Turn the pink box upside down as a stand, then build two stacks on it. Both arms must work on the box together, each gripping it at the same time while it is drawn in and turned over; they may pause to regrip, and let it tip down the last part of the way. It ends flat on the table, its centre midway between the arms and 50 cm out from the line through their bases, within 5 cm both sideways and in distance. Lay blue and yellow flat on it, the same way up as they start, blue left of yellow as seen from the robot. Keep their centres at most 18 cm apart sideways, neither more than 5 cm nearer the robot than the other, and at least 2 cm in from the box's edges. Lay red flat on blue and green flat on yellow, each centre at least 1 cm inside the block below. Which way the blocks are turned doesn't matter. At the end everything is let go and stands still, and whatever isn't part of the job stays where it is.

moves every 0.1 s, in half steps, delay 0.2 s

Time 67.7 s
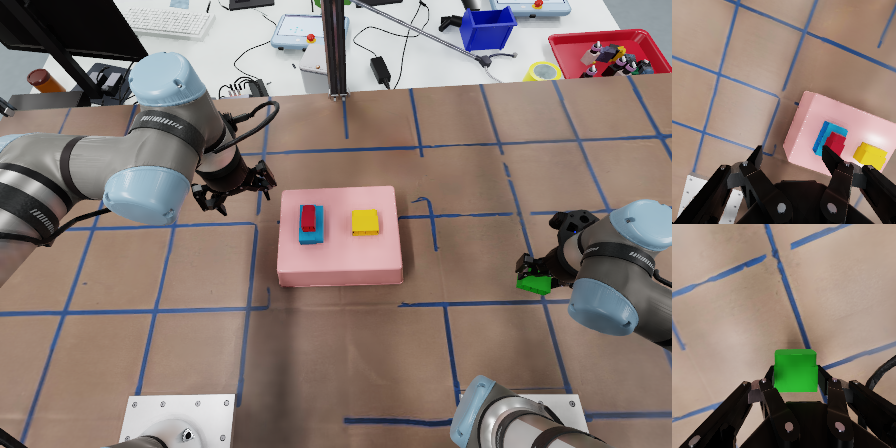C566 R609690296500600500595500468063 L443644323500600500592500540088

L435494465500486500500
L468498480500492500500
L484502490
L493502495
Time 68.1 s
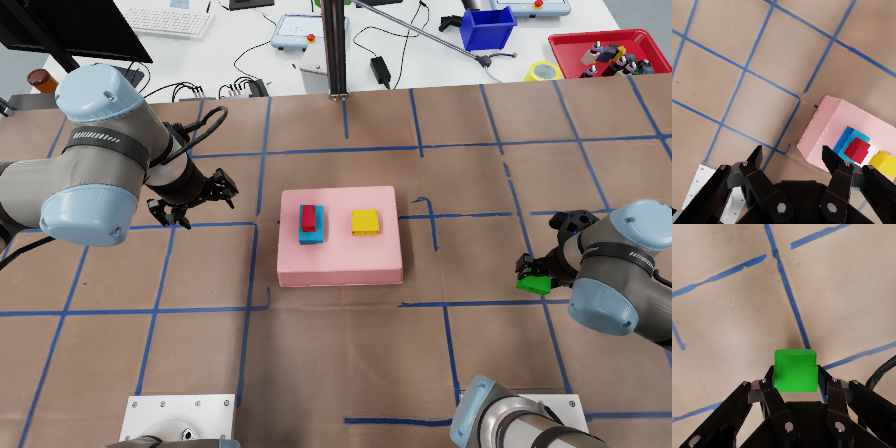C566 R609690296500600500595500468063 L431642317500600500588500548088

L496504497
hold
hold
hold
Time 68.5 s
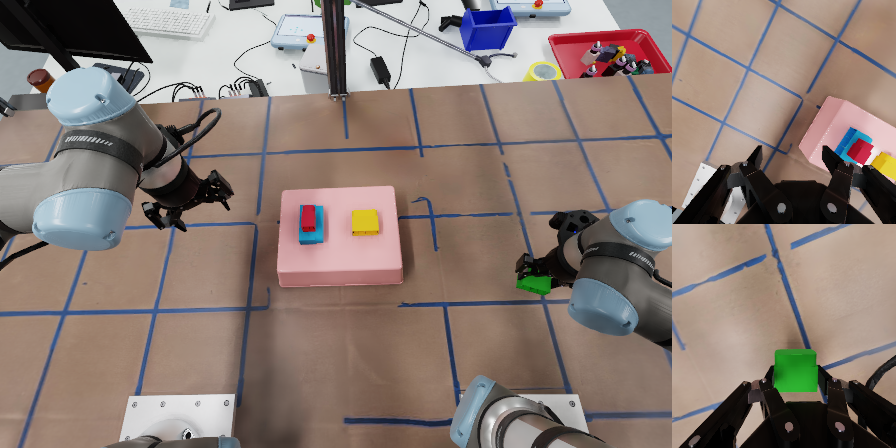C566 R609690296500600500595500468063 L430643317500600500587500549088

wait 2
R495498507
R480488528500496500490
R455474557500492500490
R421456592500486500490
R378440622500482500490
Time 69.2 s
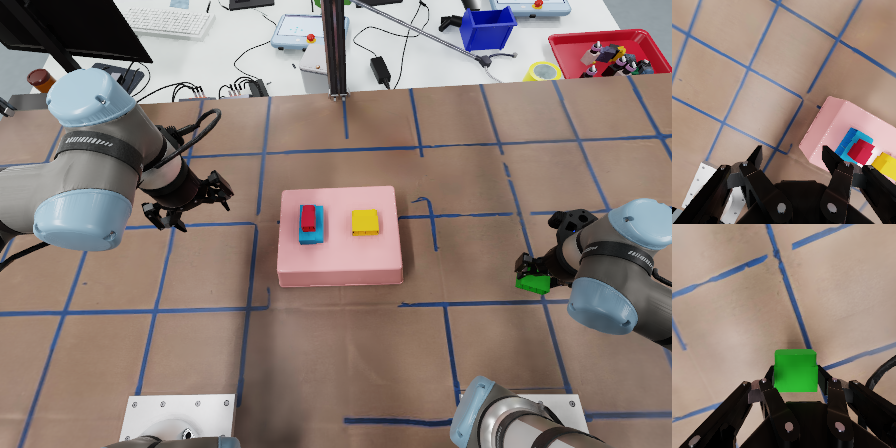C566 R608689298500600500595500469063 L430643317500600500587500549088

R330424642500478500490
R281412651500474500490
R314430616500480500490
R280424606500478500490
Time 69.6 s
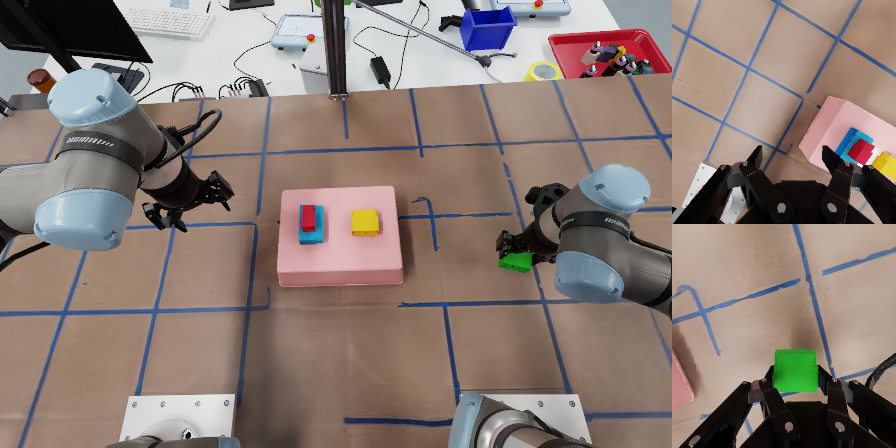C566 R593682313500600500597500477063 L430643317500600500587500549088

R246418592500476500490
R292434567500482500490
R258428553500480500490
R236426532502480499490
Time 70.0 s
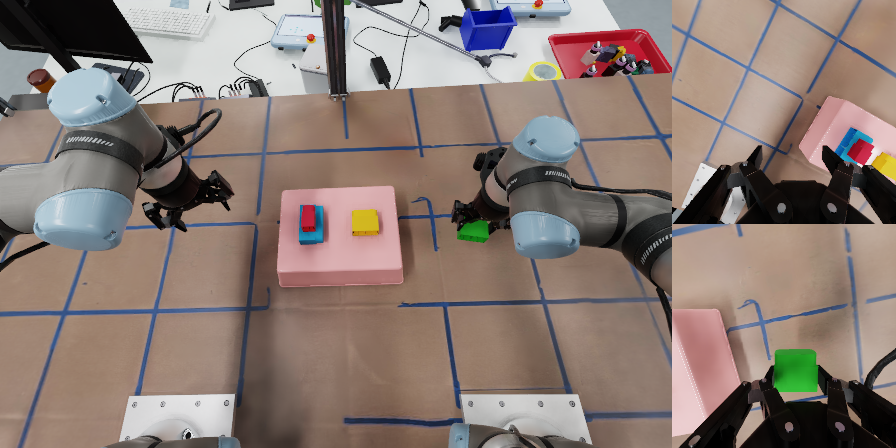C566 R566673326500600499599500486063 L430643317500600500587500549088

R288440520502484499490
R273438503502482499490
R281442487500484500490
R294446478500484500490
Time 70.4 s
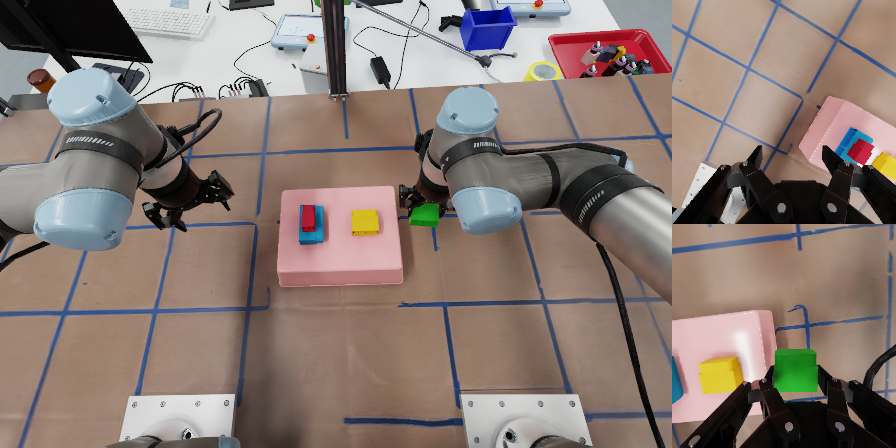C566 R538665330500600500600500494063 L430643317500600500587500549088

R331456476500488500490
R385470480500492500490
R431482488
R463490494
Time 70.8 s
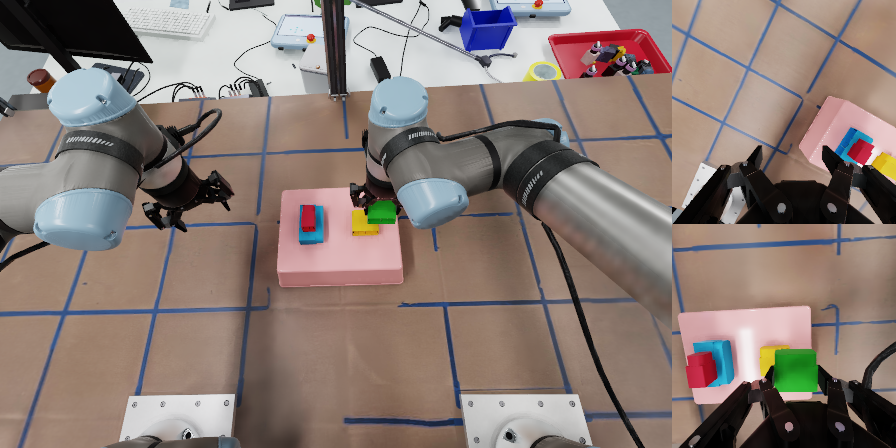C566 R515659327500600500600500500063 L430643317500600500587500549088

R483494497
R491498500
R496498500
hold
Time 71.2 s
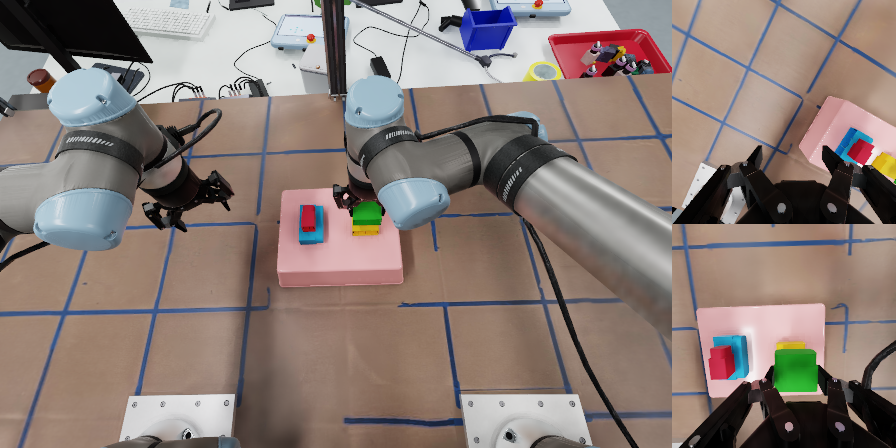C566 R511658327500600500600500501063 L430643317500600500587500549088

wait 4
R502512499
R500524500500498500490
R500536500
R500544500
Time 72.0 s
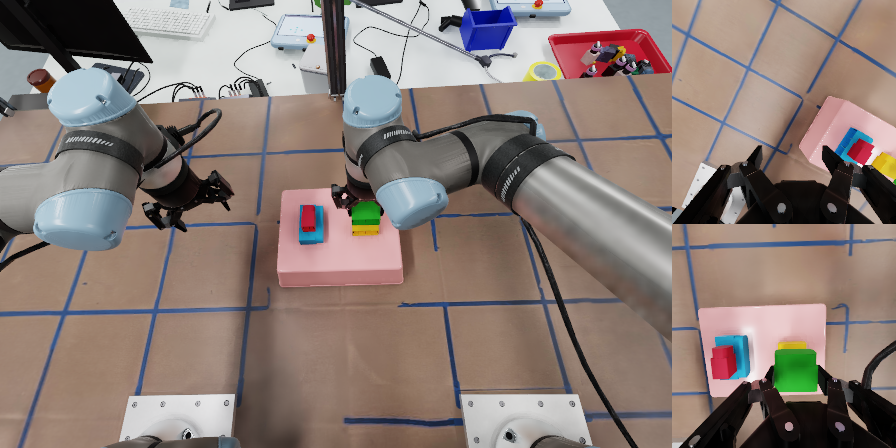C566 R510658327500600500600500501063 L430643317500600500587500549088

R500544500
R500536500
R500528500
R500522500
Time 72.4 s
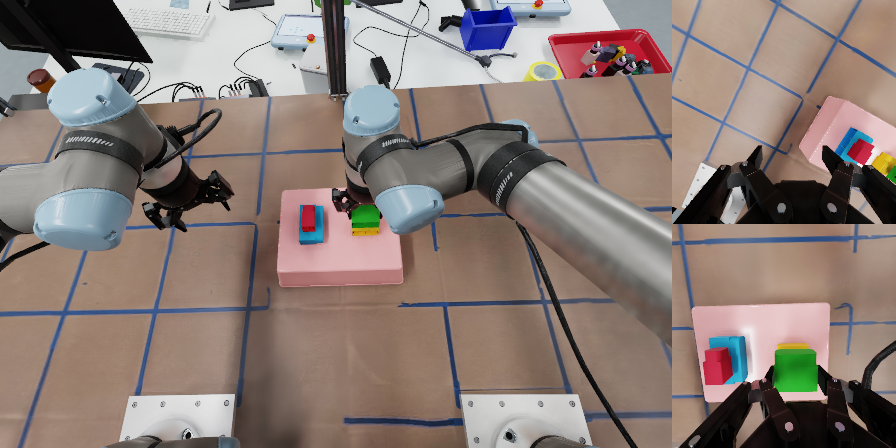C566 R510663327500600500600500501063 L430643317500600500587500549088

R500518500
R501516497
R501512497500498500525
R501510497500498500525
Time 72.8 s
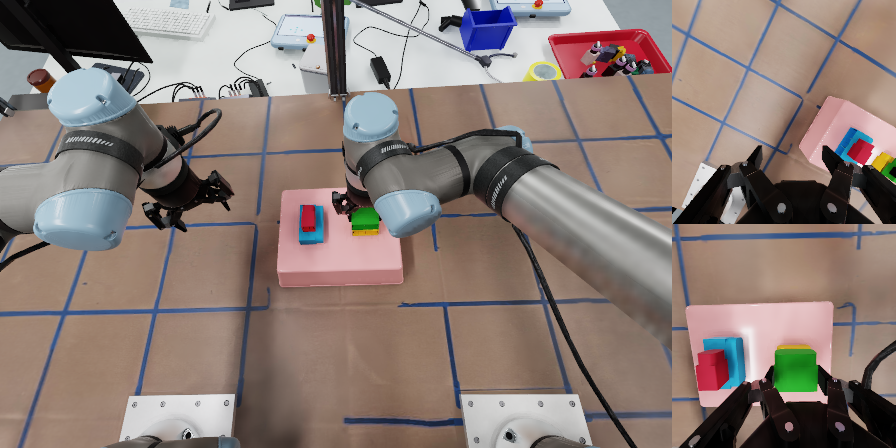C566 R510665327500600500600500501063 L430643317500600500587500549088

R502506499500498500525
R500504500500498500525
R502492499500500500524
R500478500500500500510
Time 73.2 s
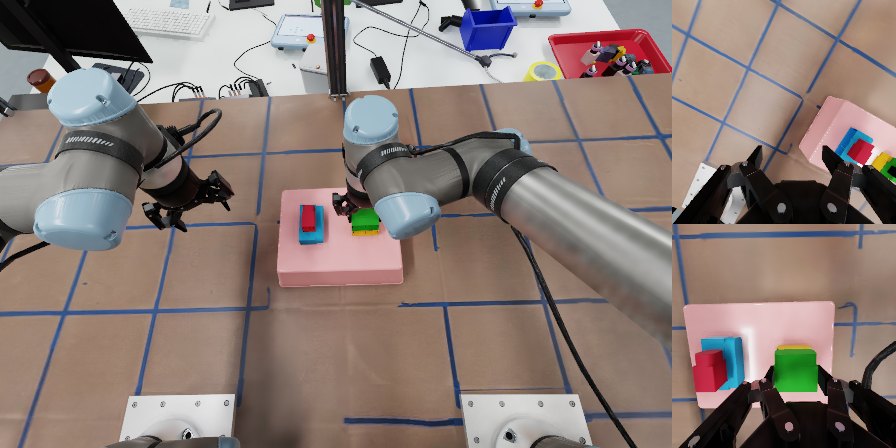C566 R510666327500600500600500502077 L430643317500600500587500549088

R500466500
R500456500
R500450500
R500450500
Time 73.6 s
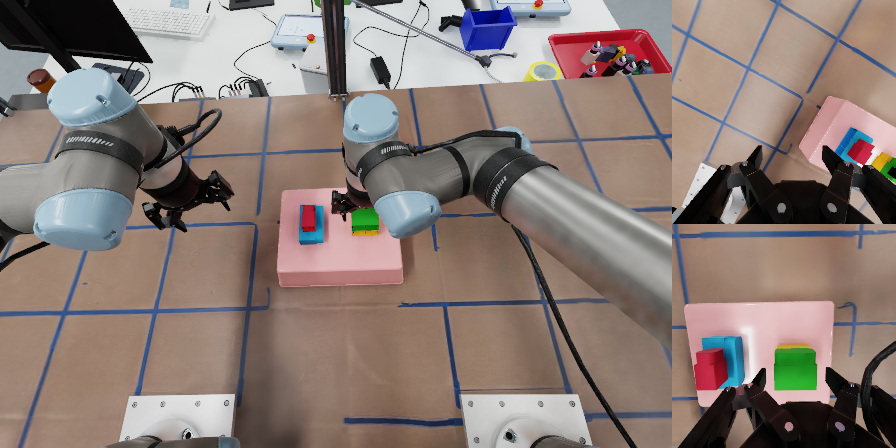C566 R510664327500600500600500502087 L430643317500600500587500549088

R500460500
R500472500
R500482500
R500488500
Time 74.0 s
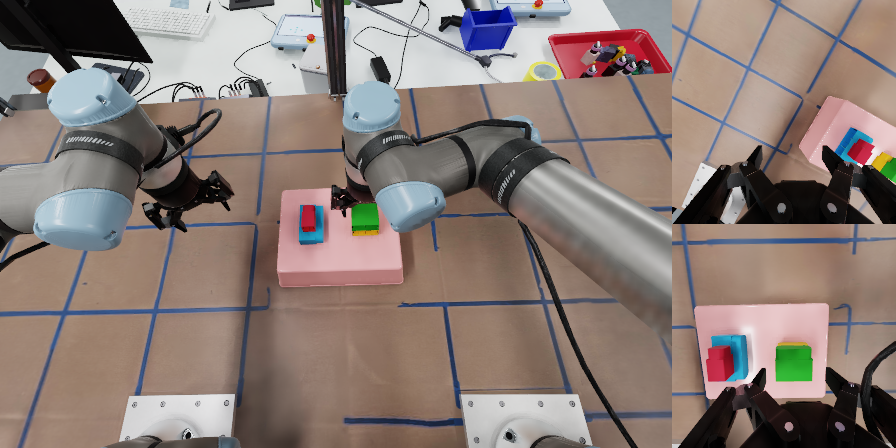C566 R510659327500600500600500502087 L430643317500600500587500549088

R500492500
hold
hold
hold
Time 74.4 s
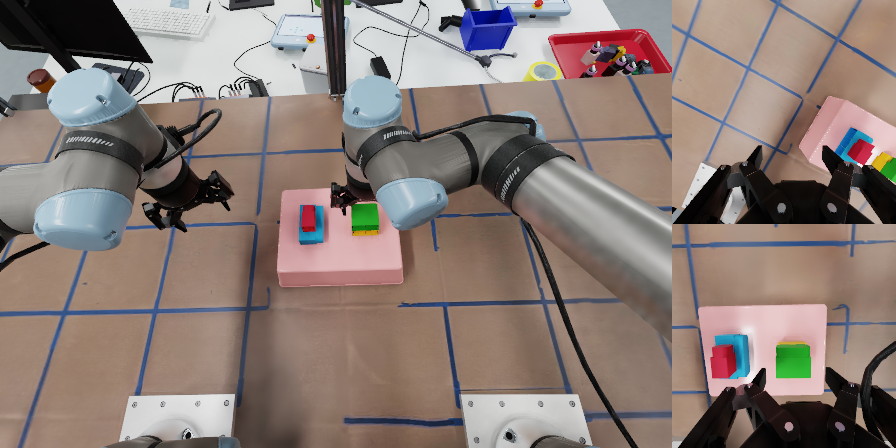C566 R510657327500600500600500502087 L430643317500600500587500549088

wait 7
R550480497500508500500
R656436484500526500500
R752398458500542500500
R729406461500538500500
R715414447500538500500
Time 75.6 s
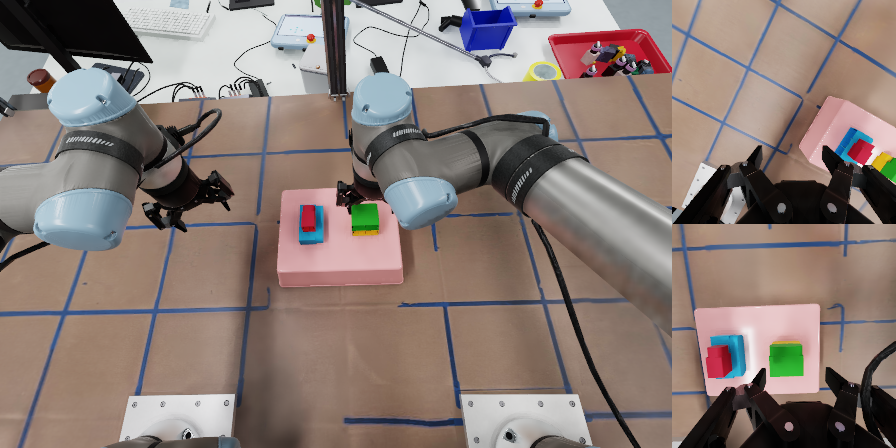C566 R520653326500600500600500496087 L430643317500600500587500549088

R642444457500526500500
R590466470500516500500
R549480482500510500500
R524490490
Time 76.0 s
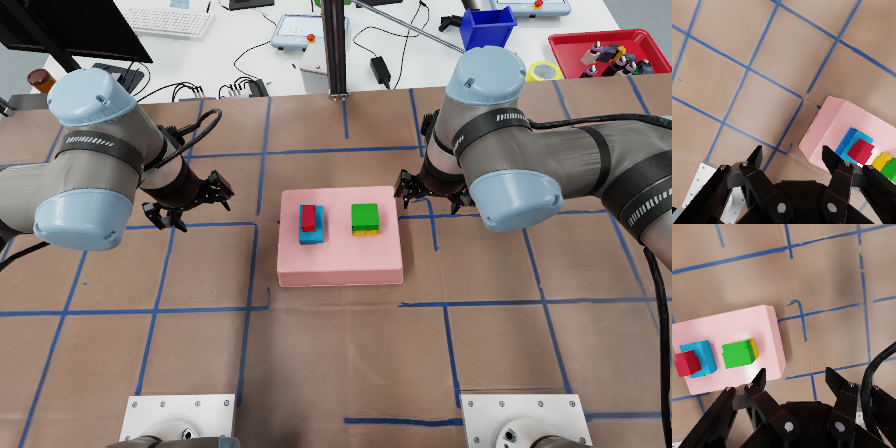C566 R544644321500600500598500482087 L430643317500600500587500549088

R512494496
R505496497
R502496499
hold
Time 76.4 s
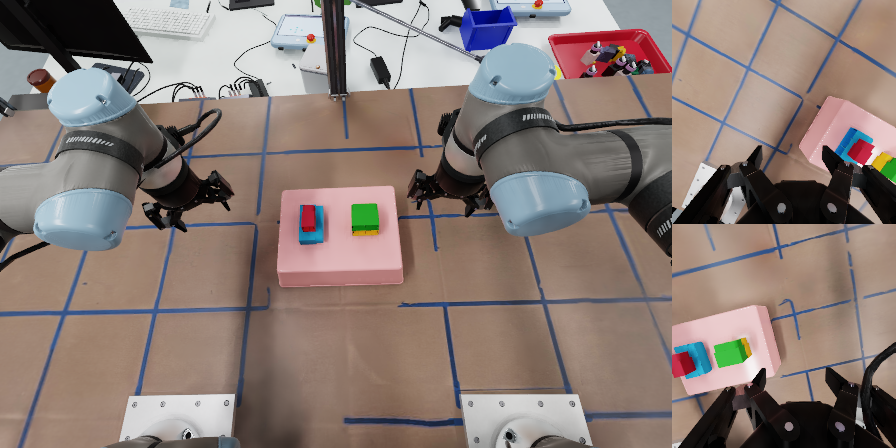C566 R547643319500600500598500480087 L430643317500600500587500549088

hold
hold
hold
hold
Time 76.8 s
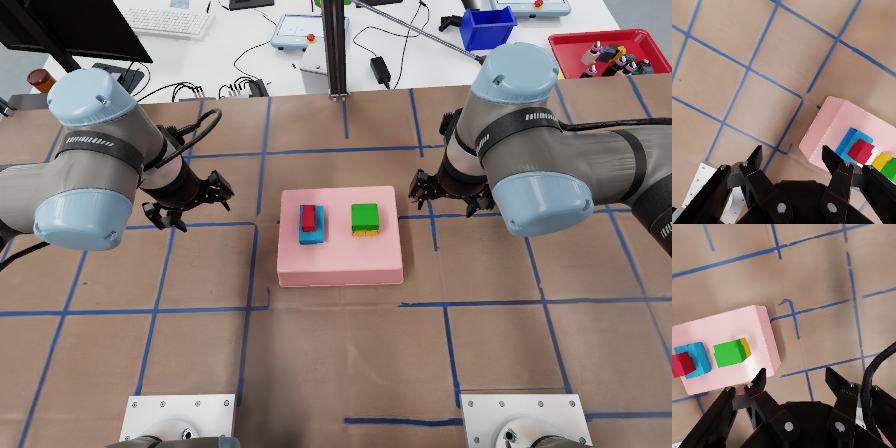C566 R547643319500600500598500480087 L430643317500600500587500549088

hold
hold
hold
hold
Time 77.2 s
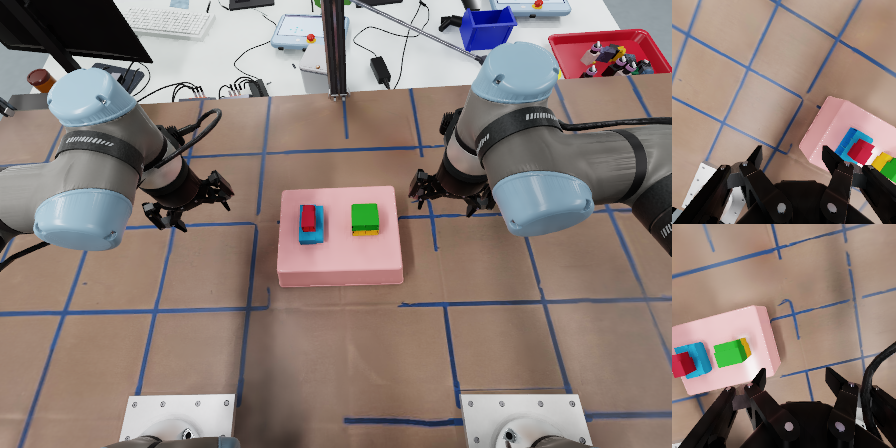C566 R547642319500600500598500480087 L430643317500600500587500549088

hold
hold
hold
hold
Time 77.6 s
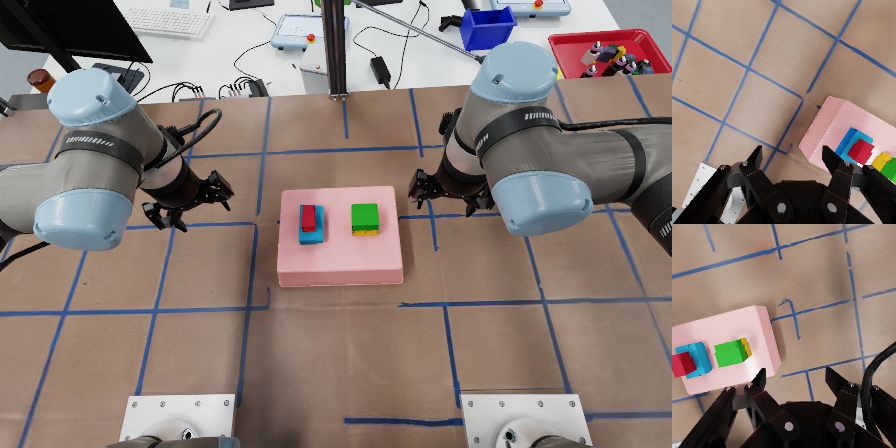C566 R547643319500600500598500480087 L430643317500600500587500549088

hold
hold
hold
hold
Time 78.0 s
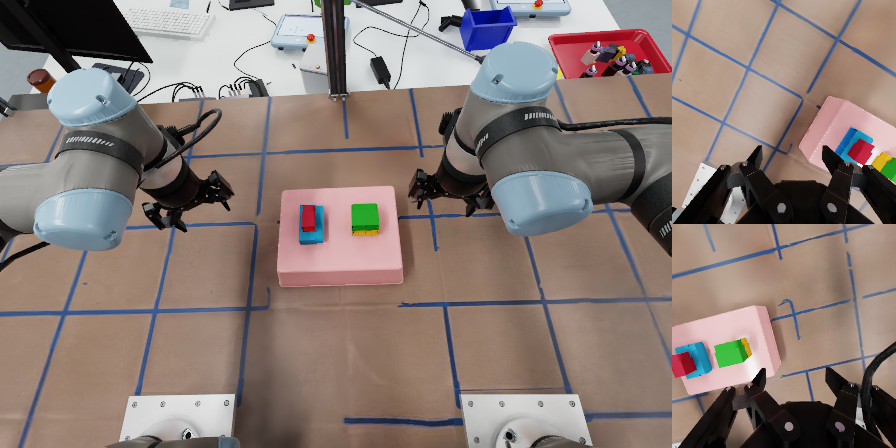C566 R547643319500600500598500480087 L430643317500600500587500549088

done
